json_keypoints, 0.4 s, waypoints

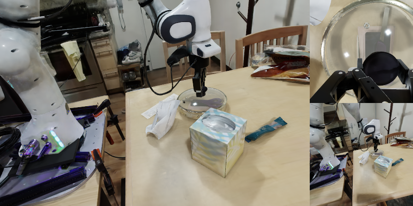R 552 59 75, 1 0 -100, 53 85 0, 56. Camera 316 -590 478, 5 85 -53, 97 -17 -17
{"arm": {"points": [551.6, 59.8, 194.9, 532.3, 27.4, 74.9, 572.6, 91.3, 75.0]}}

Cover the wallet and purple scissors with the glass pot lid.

{"arm": {"points": [559.4, 64.6, 180.6, 550.2, 50.3, 60.5, 569.0, 80.2, 60.7]}}
